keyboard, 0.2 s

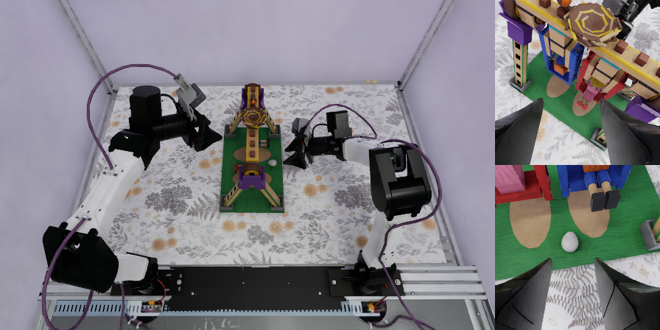R 117 874 552, -91 37 16, 17 0 98, 45. L -102 675 513, 81 32 49, 54 -9 -84, 62. Camera 944, -1 86 51, 100 1 0

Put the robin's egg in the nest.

L> a9 f24 s3 i1 e6 l1 x7
